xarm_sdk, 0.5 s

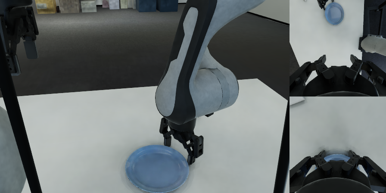R 385 -101 9, -1 1 -100, -82 -58 0, 85. L 324 245 330, -3 1 -100, -100 2 3, 85. Camera -131 41 499, 87 -7 -49, -8 -100 0
right.set_servo_cartesian([385.5, -100.7, 9.3, -180.0, 0.9, -54.7])
right.set_gripper_position(849)
left.set_servo_cartesian([323.7, 245.4, 329.8, 178.5, 0.8, -91.3])
left.set_gripper_position(850)

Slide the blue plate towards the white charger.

right.set_servo_cartesian([347.0, -55.8, 15.2, -179.9, 0.2, -56.3])
